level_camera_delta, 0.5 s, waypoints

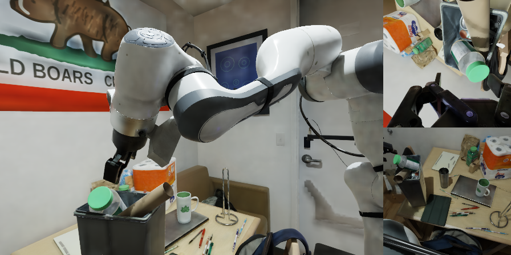R -182 126 479, -37 73 58, -25 52 -82, 82. Camera 602, 0 5 100, 100 3 0

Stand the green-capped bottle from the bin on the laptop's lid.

R446554475517525514506
